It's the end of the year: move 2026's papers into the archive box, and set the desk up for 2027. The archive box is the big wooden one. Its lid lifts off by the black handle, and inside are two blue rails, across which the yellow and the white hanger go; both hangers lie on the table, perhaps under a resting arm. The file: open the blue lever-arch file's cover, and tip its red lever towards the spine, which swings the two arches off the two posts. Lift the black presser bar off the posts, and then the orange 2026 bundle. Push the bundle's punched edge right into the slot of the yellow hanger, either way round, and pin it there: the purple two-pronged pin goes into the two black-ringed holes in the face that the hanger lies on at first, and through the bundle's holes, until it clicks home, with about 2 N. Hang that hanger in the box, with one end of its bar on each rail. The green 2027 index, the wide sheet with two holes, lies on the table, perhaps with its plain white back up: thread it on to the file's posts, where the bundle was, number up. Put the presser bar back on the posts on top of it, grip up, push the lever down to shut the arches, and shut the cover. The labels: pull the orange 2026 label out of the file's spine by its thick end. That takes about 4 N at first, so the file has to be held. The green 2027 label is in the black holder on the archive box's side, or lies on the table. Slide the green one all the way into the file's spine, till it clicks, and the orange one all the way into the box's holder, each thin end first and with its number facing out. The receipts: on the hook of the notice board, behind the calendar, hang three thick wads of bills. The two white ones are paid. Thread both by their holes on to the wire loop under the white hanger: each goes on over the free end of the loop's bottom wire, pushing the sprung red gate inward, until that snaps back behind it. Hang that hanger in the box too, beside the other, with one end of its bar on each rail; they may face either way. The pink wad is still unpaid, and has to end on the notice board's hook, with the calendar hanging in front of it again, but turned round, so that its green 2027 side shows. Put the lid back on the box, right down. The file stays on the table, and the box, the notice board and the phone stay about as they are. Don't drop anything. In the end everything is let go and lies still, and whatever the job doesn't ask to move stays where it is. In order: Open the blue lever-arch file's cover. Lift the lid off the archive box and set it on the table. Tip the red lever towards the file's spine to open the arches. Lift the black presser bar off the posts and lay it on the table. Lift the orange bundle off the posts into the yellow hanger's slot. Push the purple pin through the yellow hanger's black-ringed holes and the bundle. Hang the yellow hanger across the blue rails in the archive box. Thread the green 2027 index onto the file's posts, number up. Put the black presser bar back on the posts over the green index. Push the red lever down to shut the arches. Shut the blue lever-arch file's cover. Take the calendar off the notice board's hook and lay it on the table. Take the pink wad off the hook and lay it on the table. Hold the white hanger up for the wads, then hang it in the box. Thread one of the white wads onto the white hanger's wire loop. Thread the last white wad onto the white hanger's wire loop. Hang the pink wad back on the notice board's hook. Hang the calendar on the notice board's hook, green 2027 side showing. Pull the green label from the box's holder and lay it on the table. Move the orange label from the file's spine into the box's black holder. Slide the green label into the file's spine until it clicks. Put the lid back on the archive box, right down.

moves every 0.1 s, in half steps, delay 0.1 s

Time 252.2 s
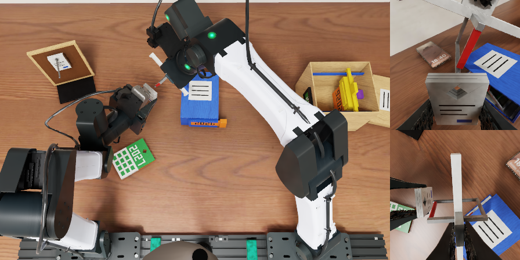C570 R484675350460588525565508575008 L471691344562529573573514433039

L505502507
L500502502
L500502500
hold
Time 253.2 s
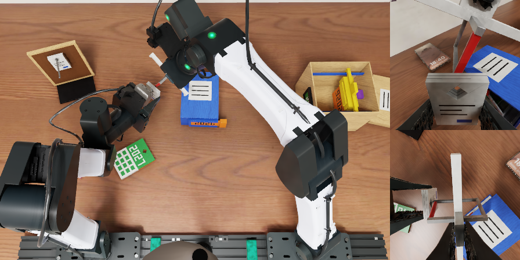C570 R484675350460588525565508575008 L473692345562528573573514433039

L505502509
L501502506
hold
hold
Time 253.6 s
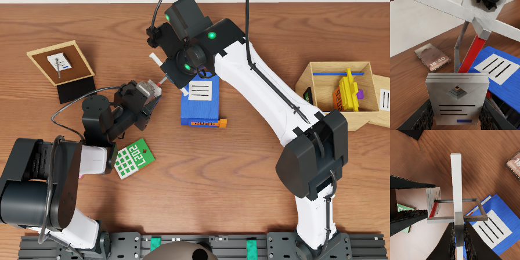C570 R484675350461588525565508575008 L474692347562528573573514433039

hold
L503500505
L509502510
L512502512
L511502510
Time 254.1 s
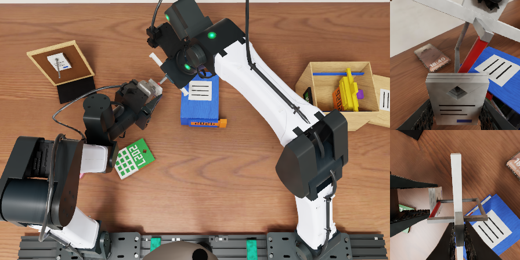C570 R484675350461588525565508575008 L475692348562528573573514433039

L509500510
L508500511
L510500514
L509502510
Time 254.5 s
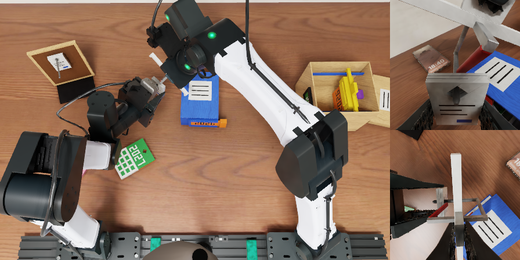C570 R484675350461588525565508575008 L476692349562528573573514433039

L509502510
L508502511
L510500514
L509498510
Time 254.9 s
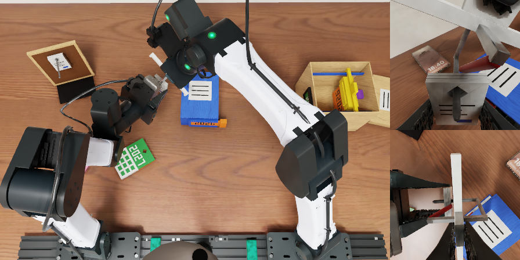C570 R484675350461588525565508575008 L478692351562528573573514433039

L509500510
L508502511
L510504514
L507502509
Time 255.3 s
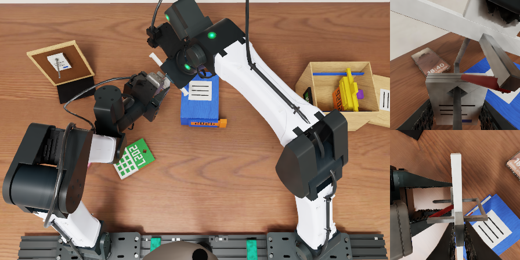C570 R484675350461588525565508575008 L479692353562528573573514433039

L503502505
L500504502
L500504500
L500504500
hold
L500504500
hold
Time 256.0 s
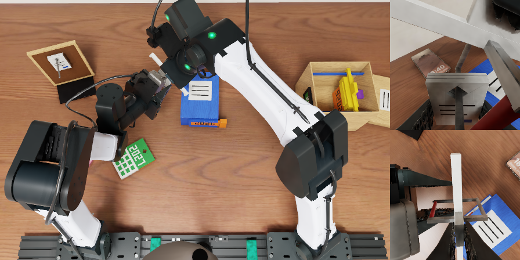C570 R484675350461589525565508575008 L480692354562527573573514433039

hold
L500502498500500500520
L500500498500500500520
L500500500500500500517
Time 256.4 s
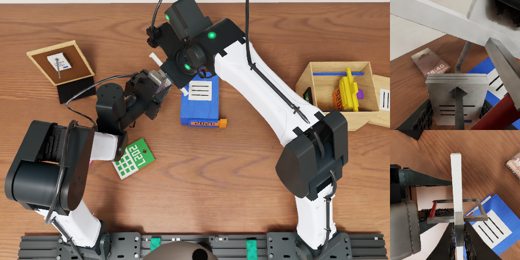C570 R484675350461589525565508575008 L480692354562528573573514433048

hold
hold
hold
hold
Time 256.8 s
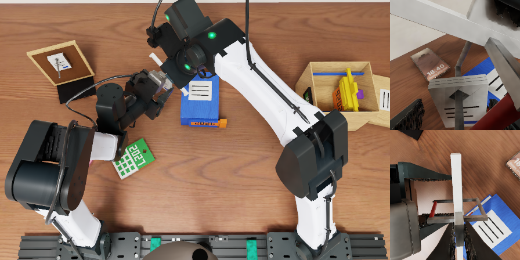C570 R484675350461589525565508575008 L480692354562528573573514433057

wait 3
L489500480498502502500
L476500460497504504500
L459492439
L448478424
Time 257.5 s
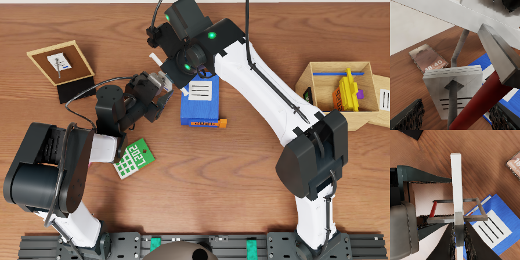C570 R484675350461589525565508575008 L479694351562530572573512432057

L459478443504504501500
L461480441504502499500
L456484434500496498500
L444482422497490495500
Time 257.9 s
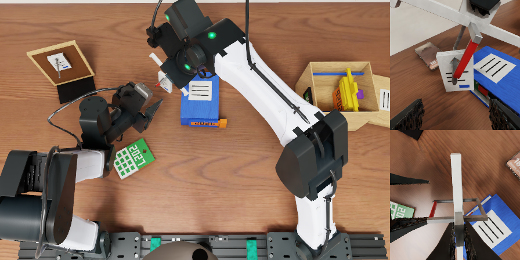C570 R484675350461589525565508575008 L472690343561530573574512434057

L460482445501494496500
L450484457503488496500
L436494459499478496500
L424494455499472494500
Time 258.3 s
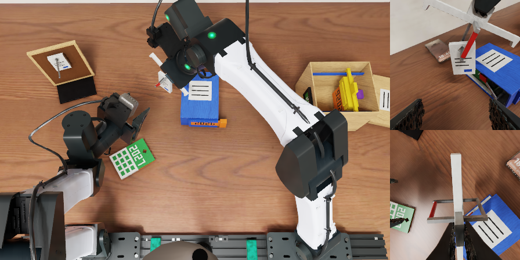C570 R484675350461589525565508575008 L463687336555529578579512440057

L418490468501466494500
L412496481499460494500
L431502487499466494500
L428506494499462494500
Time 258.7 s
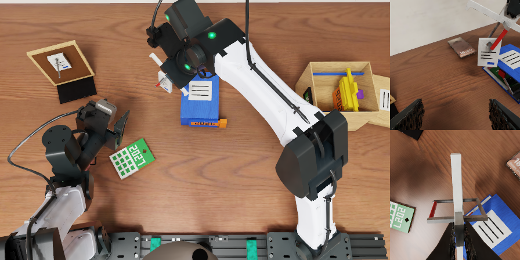C570 R484675350461589525565508575008 L451683333542526587588511454057

L417508500497456491500
L429506500499464494500
L430498509501462494500
L428488519505462495500
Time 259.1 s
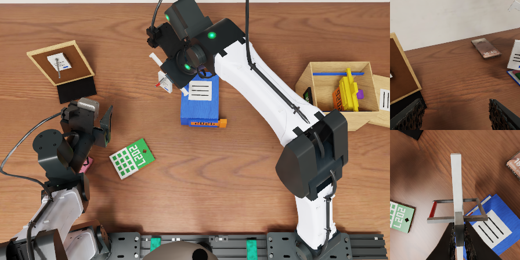C570 R484675350461589525565508575008 L441682335526524593595508471057

L427484522505462495500
L416484529505456495500
L407482535507450493500
L420488527505458495500
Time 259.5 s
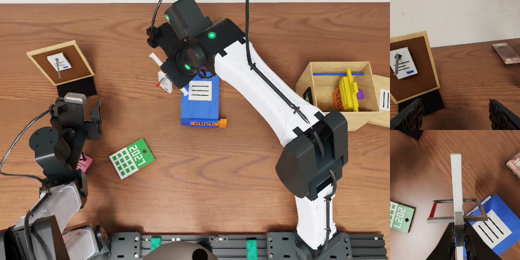C570 R484675350461589525565508575008 L432681339510522597599506488057

L425500534505458493500
L425504546507456493500
L436508542503462494500
L448518544501466494500
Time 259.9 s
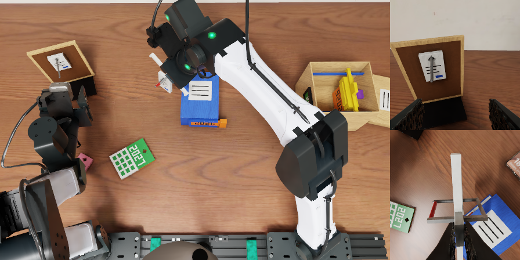C570 R484675350461589525565508575008 L421682346491520598600503508057

L463516551505472497500
L469524554503476496500
L471522542503478496500
L477510529502482498500
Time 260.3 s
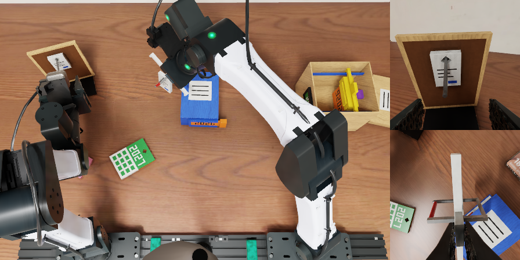C570 R484675350461589525565508575008 L416687355480520596598501521057

L483502515502488498500
L489496506504492501500
L487496504
L485498504
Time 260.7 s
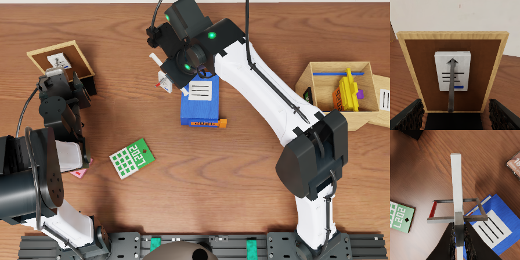C570 R484675350461589525565508575008 L414688358475520595597500526057

L484500510500498500500
L486504514
L488506514498500500500
L488508512
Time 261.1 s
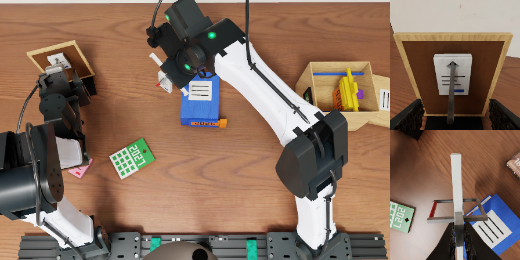C570 R484675350461589525565508575008 L413689360474520595597500526057

L486502514
L485500516
L486502512
L487502506
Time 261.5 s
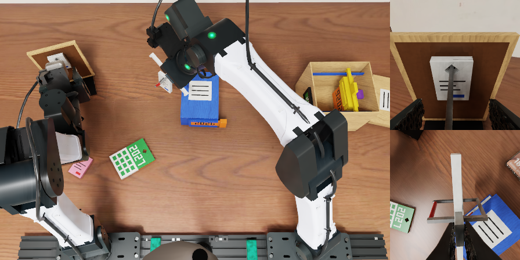C570 R484675350461589525565508575008 L412689362474521594597500526057

L488502500
L490502498
L490502498
L488502498
L490500498
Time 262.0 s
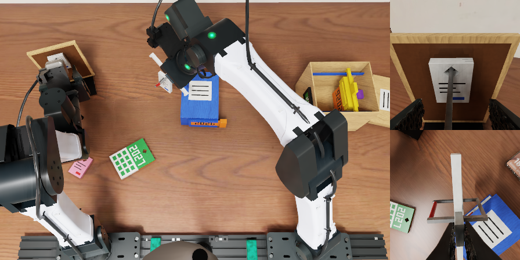C570 R484675350461589525565508575008 L412689363474521594596500526057

L494500499
hold
hold
L498500510
